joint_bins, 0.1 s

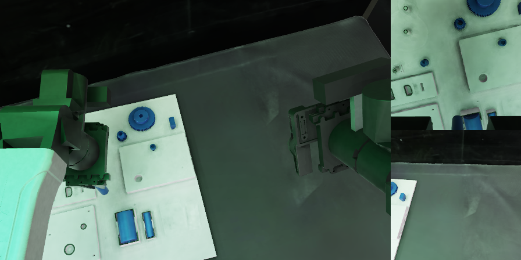R joints 1 72 71 -40 0 0, 340 -244 236, 76 1 -65, 2 -100 0, 73. L joints -18 128 127 -77 0 -1, 415 115 136, 19 -7 -98, -30 -95 1, 13. Camera 182 -7 757, 41 -11 -91, -31 -95 -2

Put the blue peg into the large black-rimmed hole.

128 128 128 128 128 128 253 131 121 116 131 128 127 0
